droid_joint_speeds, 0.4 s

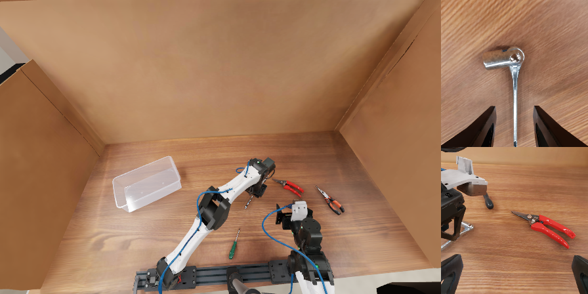R joints -3 2 8 -29 -1 -3, 217 -259 132, 92 -4 -39, -3 -100 4, 94. L joints -50 149 137 -78 -1 -12, 326 -132 40, 1 -1 -100, -61 -79 0, 34. Camera -48 27 900, 63 -1 -78, -5 -100 -3

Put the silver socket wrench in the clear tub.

[0.00, 0.00, 0.00, 0.00, 0.00, 0.00, 0.00, 0.00, 0.07, 0.01, 0.03, 0.00, -0.01, 0.65]
